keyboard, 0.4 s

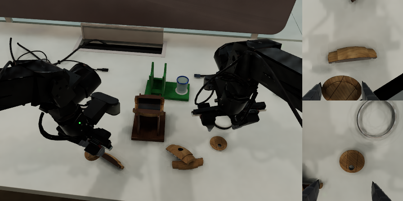R 178 534 412, -3 99 11, 99 2 11, 60. L -137 542 353, 22 97 5, 81 -16 -57, 45. Camera 611, 0 73 69, 100 0 0

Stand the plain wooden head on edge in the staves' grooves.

R> d1 f14 w7 k4 e2 l1 x1 L> d14 r16 w18 i4 e1 l15 x10
